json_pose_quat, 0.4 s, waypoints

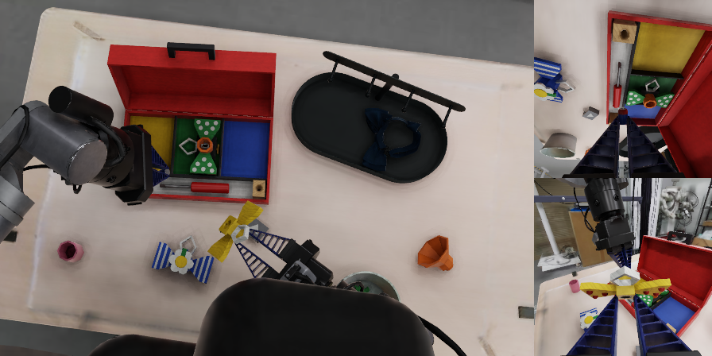R 230 60 190, 50 86 -9, 86 -50 0, 22. L 327 212 123, 8 -30 -95, 98 21 1, 11. Camera 137 10 1222, 18 2 -98, 14 -99 0
{"right": {"position": [0.230, 0.060, 0.190], "rotation": [0.337, -0.639, -0.367, -0.586], "gripper": 0.022}, "left": {"position": [0.327, 0.212, 0.123], "rotation": [0.126, 0.620, 0.768, -0.095], "gripper": 0.011}}

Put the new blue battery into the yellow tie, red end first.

{"right": {"position": [0.230, 0.060, 0.191], "gripper": 0.000}, "left": {"position": [0.309, 0.190, 0.150], "rotation": [0.201, 0.455, 0.846, -0.191], "gripper": 0.000}}
